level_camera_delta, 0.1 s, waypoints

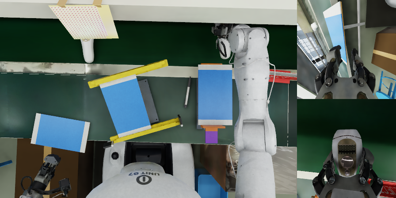R 308 894 327, -5 87 49, 100 0 9, 80. L -420 930 -241, 24 65 72, -16 76 -63, 30. Camera 962, -1 100 3, 100 1 0

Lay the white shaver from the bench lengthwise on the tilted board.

R544454460500472501459 L500500500500500500499
